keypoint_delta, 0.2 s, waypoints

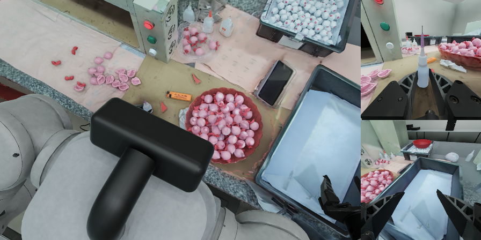R 413 691 18, 7 58 81, 99 4 -11, 82. L -110 836 252, 76 17 62, 63 0 -77, 25. Camera 875, 0 97 25, 100 0 0

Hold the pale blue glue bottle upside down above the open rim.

L499503500497500506504500496
